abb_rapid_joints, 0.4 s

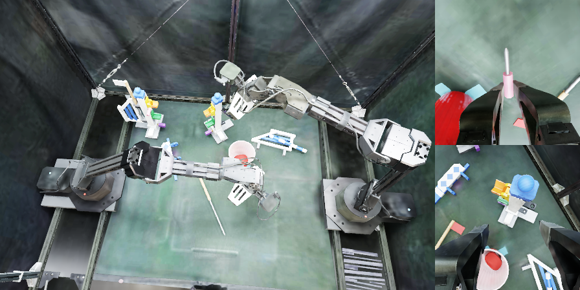R joints -27 7 -11 1 55 -1, 246 4 271, 26 51 -82, 89 -46 0, 60. L joints -1 49 -41 5 87 36, 25 -66 50, 8 9 -99, -81 59 -1, 10. Camera -229 14 984, 42 2 -91, 8 -100 1
T_ROB_R: MoveAbsJ [-27.5,7.1,-10.5,1.2,55.4,-0.6], vmax, fine, tool0;
T_ROB_R: g_MoveTo 60.1;
T_ROB_L: MoveAbsJ [-0.6,49.2,-41.3,5.1,87.3,36.0], vmax, fine, tool0;
T_ROB_L: g_MoveTo 10.1;

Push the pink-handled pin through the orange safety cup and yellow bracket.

T_ROB_R: g_MoveTo 60.8;
T_ROB_L: MoveAbsJ [-0.7,48.7,-40.6,5.1,87.1,35.9], vmax, fine, tool0;
T_ROB_L: g_MoveTo 0.0;
